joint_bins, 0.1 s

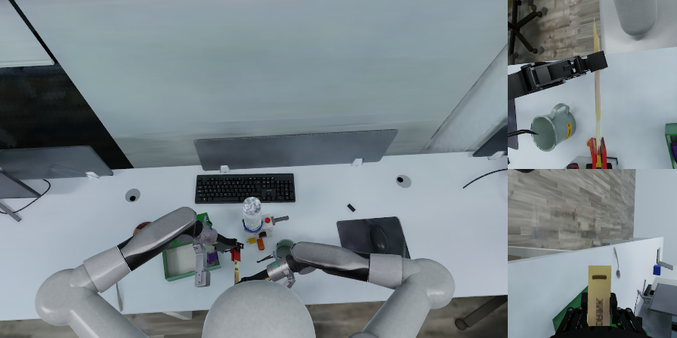R joints 76 49 -100 -118 -19 -30 17, 219 66 162, -26 83 -49, 1 51 86, 26. L joints -100 49 108 -104 3 -38 -47, 353 74 165, -9 -50 -86, 0 86 -50, 16. Camera 55 -5 1252, 50 0 -87, -4 -100 -2

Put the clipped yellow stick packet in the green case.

128 127 128 131 128 126 128 2 128 128 128 128 128 128 128 0
